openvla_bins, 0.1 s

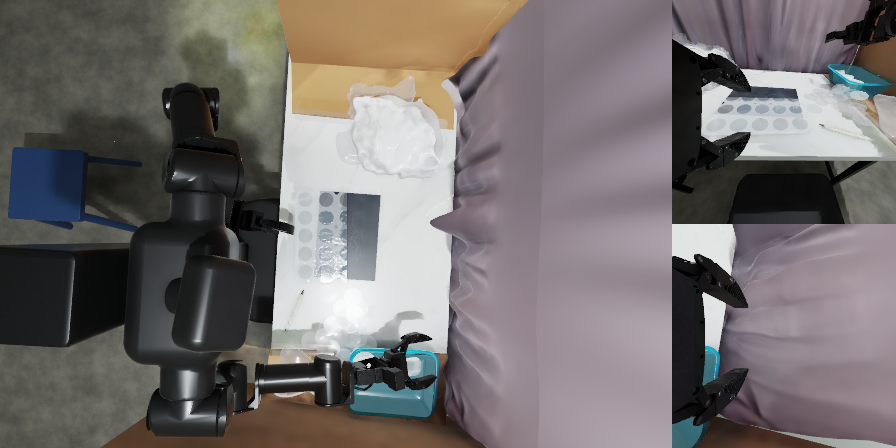R 297 393 1259, 95 -10 29, 11 99 -2, 105. L -164 22 1366, 73 23 65, -67 2 74, 76. Camera 1470, 0 -3 -100

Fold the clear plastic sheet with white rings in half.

done
